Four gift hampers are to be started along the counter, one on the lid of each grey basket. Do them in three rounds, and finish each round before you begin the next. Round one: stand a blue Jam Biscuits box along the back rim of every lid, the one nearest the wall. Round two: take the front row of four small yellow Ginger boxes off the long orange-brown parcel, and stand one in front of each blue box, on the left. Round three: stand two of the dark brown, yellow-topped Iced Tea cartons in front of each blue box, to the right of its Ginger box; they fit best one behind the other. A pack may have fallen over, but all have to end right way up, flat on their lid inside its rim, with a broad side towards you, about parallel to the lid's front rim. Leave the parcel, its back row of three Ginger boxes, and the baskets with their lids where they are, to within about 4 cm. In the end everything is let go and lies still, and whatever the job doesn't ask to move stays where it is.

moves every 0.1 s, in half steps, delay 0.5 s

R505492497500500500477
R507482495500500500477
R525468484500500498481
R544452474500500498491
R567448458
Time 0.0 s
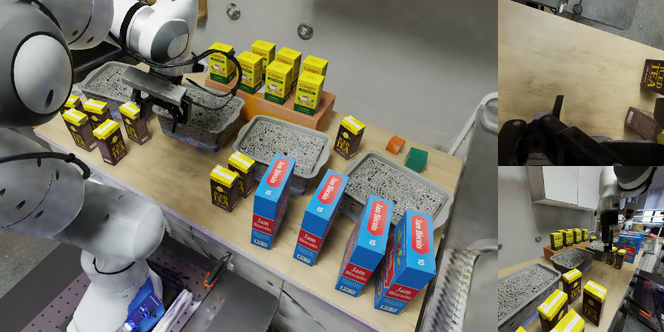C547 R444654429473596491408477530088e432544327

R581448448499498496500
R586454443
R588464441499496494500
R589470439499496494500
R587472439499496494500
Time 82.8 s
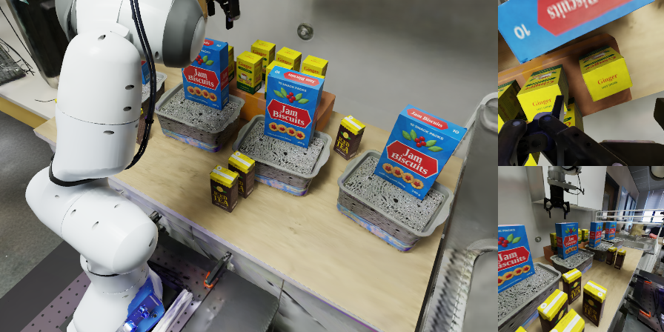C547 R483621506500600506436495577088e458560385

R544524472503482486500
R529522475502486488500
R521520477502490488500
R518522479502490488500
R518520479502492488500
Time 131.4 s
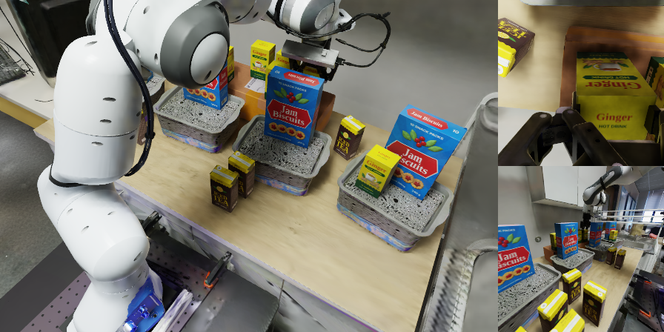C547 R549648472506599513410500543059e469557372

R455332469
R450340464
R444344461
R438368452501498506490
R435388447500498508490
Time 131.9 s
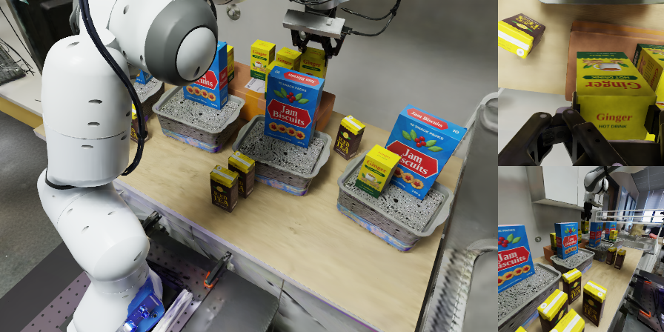C547 R548626471508599513410502543059e465554369

R429418434499498508490
R425440423498498510490
R424456416498498510490
R419472409496498509490
R415482402496498509490
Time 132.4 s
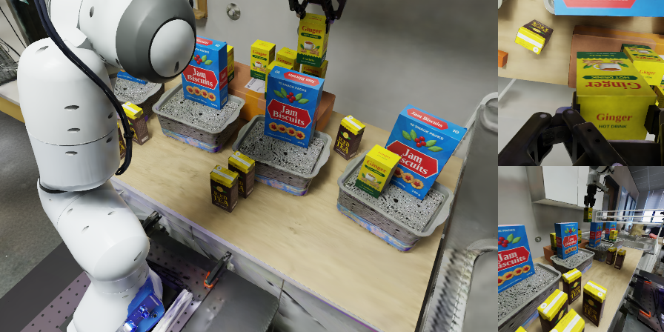C547 R542600464510599513410503543059e459550364

R413490402496498509490
R413502402498498510490
R415512402499500508490
R419532411499500508490
R423550422501500506490
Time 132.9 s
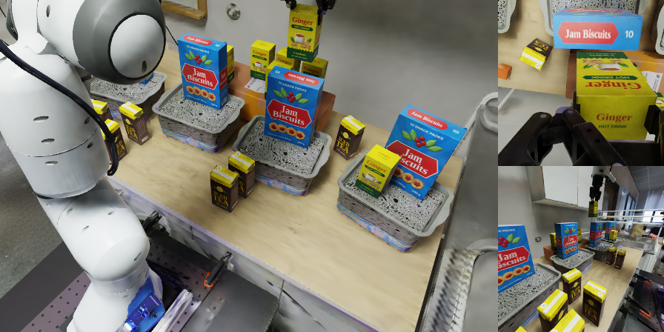C547 R534592452508599510410503543059e452546356

R435568445
R446582461506498501490
R454586473508498501490
R459588482508500501490
R463586489508500500490
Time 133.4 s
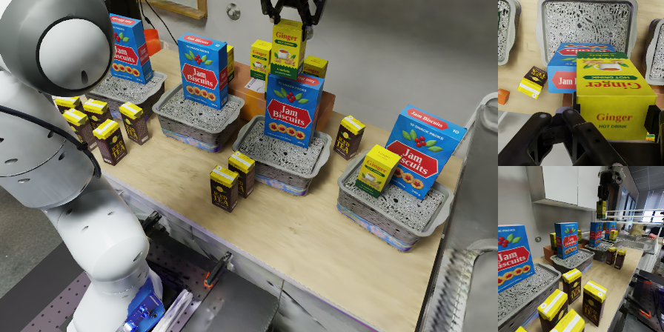C547 R524595438505600506409502542059e441543346

R467582494508500500490
R467580500508500500490e478502476
R469580502510500500490e483502481
R470578507510500500490
R473570505508500500490
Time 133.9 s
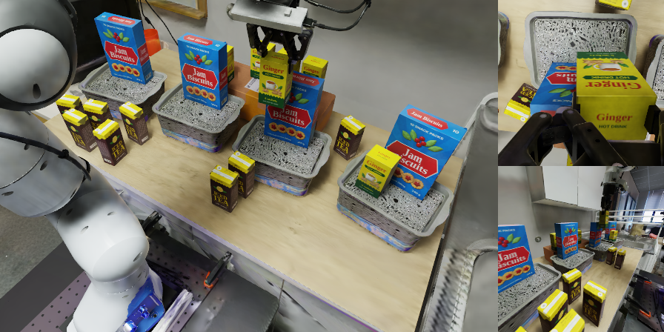C547 R519612432504600506409501542059e434543340

R475560505508502500490
R478548508508502501490
R482536509508502501490
R484528511506502503490
R486520512506502503490
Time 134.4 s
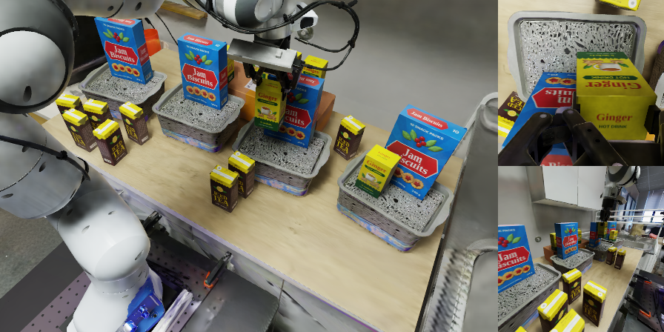C547 R517631432506599509409502541059e434543339

R486510512506502503490
R488506512506502503490
R488504512506502503490
R488504512506502503490
R488506512506502503490
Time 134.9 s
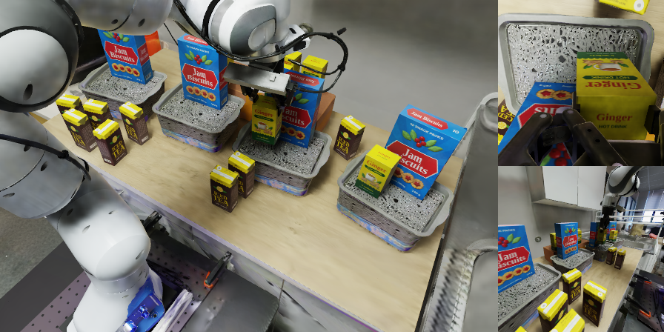C547 R515642432507599510409502540059e434543339

R488506512506502503490
R488500512506502503490
R488494510506502503490
R488490510506502503490
R488488510506502503490
